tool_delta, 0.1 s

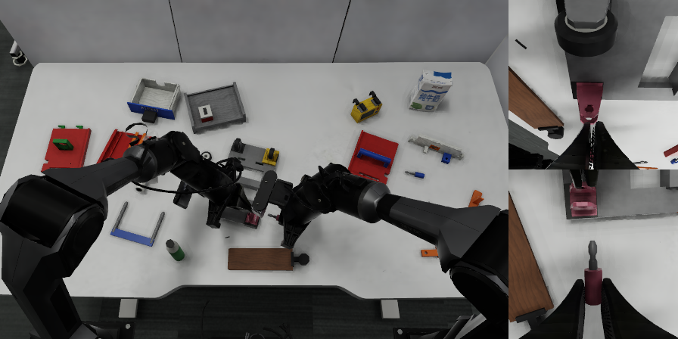R 62 778 257, -24 97 9, 32 0 95, 11. L -21 776 281, 57 80 -16, 27 0 96, 0. Camera 840, 0 90 43, 100 0 0

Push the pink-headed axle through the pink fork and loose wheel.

R506498508501500499489 L498497503501499500500
